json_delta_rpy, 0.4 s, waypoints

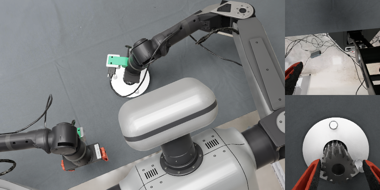R 365 -2 81, 13 22 -97, 86 -51 0, 55. L 129 229 166, -29 -4 -96, -11 -99 7, 97. Camera 67 83 1316, 16 -7 -98, -40 -92 0

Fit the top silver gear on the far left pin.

{"right": {"position": {"x": -1.0, "y": 0.8, "z": -7.9}, "rotation": {"roll": 0.1, "pitch": 0.5, "yaw": 0.1}}, "left": {"position": {"x": 0.0, "y": -0.1, "z": 0.0}}}
